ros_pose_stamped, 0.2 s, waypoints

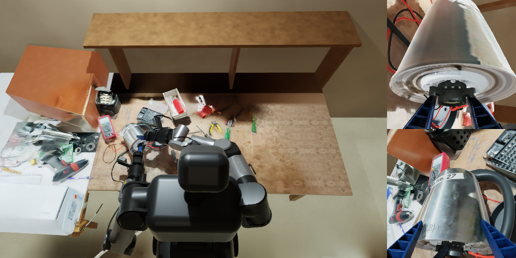R 435 304 133, 32 79 -52, 45 -61 -65, 82. L 379 322 85, 95 7 -32, 32 -10 94, 40. Camera -158 -20 1359, 46 3 -89, 2 -100 -2
right_pose: {position: {x: 0.4355, y: 0.3043, z: 0.1335}, orientation: {x: -0.862, y: -0.138, z: -0.250, w: 0.419}}
right_gripper: {position: 0.0821}
left_pose: {position: {x: 0.3790, y: 0.3224, z: 0.0850}, orientation: {x: 0.588, y: 0.559, z: 0.452, w: 0.371}}
left_gripper: {position: 0.0400}

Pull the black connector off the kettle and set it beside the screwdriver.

right_pose: {position: {x: 0.4323, y: 0.3040, z: 0.1288}, orientation: {x: -0.864, y: -0.140, z: -0.247, w: 0.416}}
right_gripper: {position: 0.0815}
left_pose: {position: {x: 0.3790, y: 0.3222, z: 0.0851}, orientation: {x: 0.588, y: 0.559, z: 0.452, w: 0.371}}
left_gripper: {position: 0.0000}
